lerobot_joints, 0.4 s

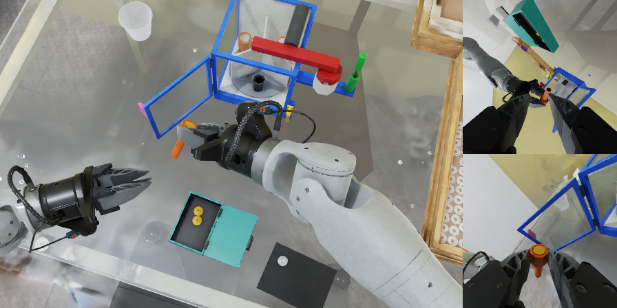R joints -56 -52 28 -106 90 28 -3, 376 114 140, 24 89 -39, 59 -46 -67, 26. L joints 66 -10 0 -102 82 37 47, 285 168 109, 58 -82 -3, 63 47 -62, 29. Camera 123 -42 834, 32 10 -94, 30 -95 0
{"right_j1.pos": -56.4, "right_j2.pos": -52.2, "right_j3.pos": 28.4, "right_j4.pos": -105.9, "right_j5.pos": 89.8, "right_j6.pos": 27.5, "right_j7.pos": -3.1, "right_grip.pos": 33, "left_j1.pos": 66.2, "left_j2.pos": -9.6, "left_j3.pos": 0.4, "left_j4.pos": -101.9, "left_j5.pos": 82.2, "left_j6.pos": 37.0, "left_j7.pos": 47.0, "left_grip.pos": 37}

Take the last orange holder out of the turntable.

{"right_j1.pos": -56.0, "right_j2.pos": -53.0, "right_j3.pos": 27.3, "right_j4.pos": -103.2, "right_j5.pos": 90.7, "right_j6.pos": 29.6, "right_j7.pos": 3.9, "right_grip.pos": 0, "left_j1.pos": 66.2, "left_j2.pos": -9.6, "left_j3.pos": 0.4, "left_j4.pos": -101.9, "left_j5.pos": 82.2, "left_j6.pos": 37.0, "left_j7.pos": 47.0, "left_grip.pos": 38}
